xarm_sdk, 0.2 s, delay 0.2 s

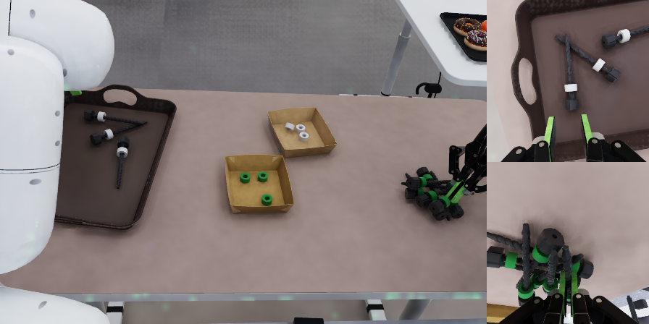R 377 -328 40, -25 43 -87, -86 -51 0, 8. L 662 459 92, -9 -33 -94, -97 25 0, 35. Camera -256 197 709, 73 -10 -67, -7 -99 8
right.set_servo_cartesian([376.8, -327.7, 39.7, -179.7, 29.9, -59.1])
right.set_gripper_position(78)
left.set_servo_cartesian([662.0, 458.8, 92.4, 179.9, -20.1, -104.4])
left.set_gripper_position(342)

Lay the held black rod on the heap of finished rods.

right.set_gripper_position(208)
left.set_servo_cartesian([659.6, 456.2, 81.1, 179.9, -20.1, -104.4])
left.set_gripper_position(340)
